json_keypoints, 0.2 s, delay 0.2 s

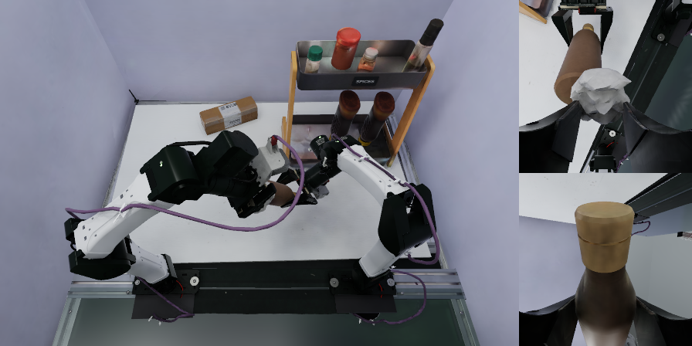R 201 -43 206, -33 75 -57, -90 -43 -5, 59. L 131 23 349, 29 -63 -72, -91 -42 0, 49. Camera -161 19 949, 51 0 -86, 0 -100 0
{"right": {"points": [240.6, -132.9, 274.9, 236.7, -25.9, 208.0, 165.8, -59.6, 204.3]}, "left": {"points": [96.6, 98.3, 435.2, 99.6, 8.3, 348.8, 162.3, 36.9, 348.6]}}

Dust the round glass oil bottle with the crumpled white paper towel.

{"right": {"points": [238.8, -133.5, 276.6, 216.9, -34.9, 209.1, 181.8, -51.1, 207.8]}, "left": {"points": [91.8, 90.4, 428.7, 111.5, 10.0, 340.8, 135.5, 20.1, 340.8]}}
